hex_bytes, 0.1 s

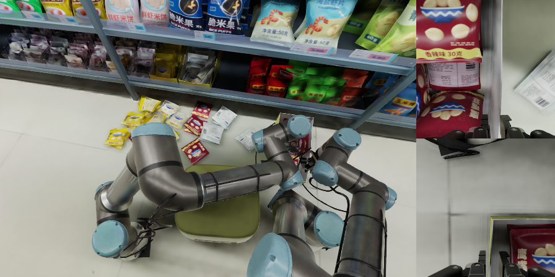R 435 903 307, 0 100 0, -97 0 23, 18. L 315 873 469, 9 92 38, -97 0 23, 17. Camera 1003, -2 89 46, 100 2 0

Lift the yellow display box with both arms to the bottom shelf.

7FF7FF81C800800800C9E80180481E800800800CF4
